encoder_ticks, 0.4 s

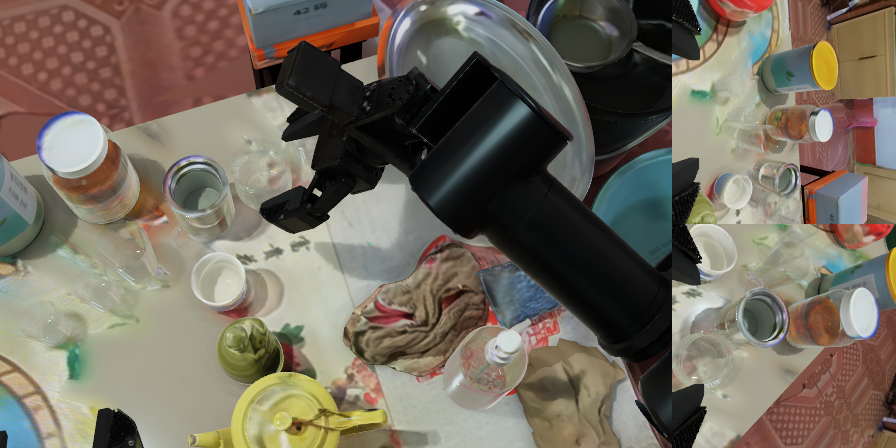R joints -36 -17 30 -92 0 62 48, 558 -38 120, 33 60 -73, 82 -56 -9, 82. L joints 21 17 18 -161 46 80 18, 367 229 207, 79 -11 -61, -15 -99 -2, 82. Camera 188 25 977, 31 -12 -94, -36 -93 0
1636,1855,2392,1000,2049,2755,2594,82,2291,2239,2255,221,2574,2963,2254,82

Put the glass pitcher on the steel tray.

1526,1851,2509,1119,2065,2731,2607,82,2291,2239,2255,221,2574,2963,2254,82
